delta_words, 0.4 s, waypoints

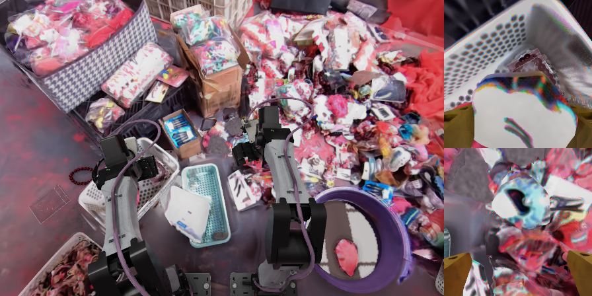R 112 785 341, -15 95 27, 93 5 35, 94. L -262 771 275, -12 91 40, 96 0 29, 74. Camera 884, 1 91 41, 100 -1 0

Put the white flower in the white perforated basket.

R left 8 down 10 away 29 tipaway 3 cw 2 tipright 1 open 1 L left 5 down 42 away 5 tipaway 2 ccw 2 tipleft 1 close 6
